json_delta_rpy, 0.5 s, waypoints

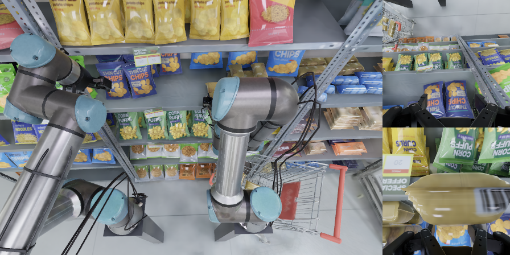R 558 -143 50, 93 3 -37, -3 100 1, 63. L 366 331 309, 45 -2 -89, 2 100 -1, 88. Camera -160 -4 877, 53 -1 -85, -2 -100 1

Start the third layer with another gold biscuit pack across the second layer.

{"right": {"position": {"x": -0.1, "y": 0.0, "z": -4.6}, "grip": 0.68}}
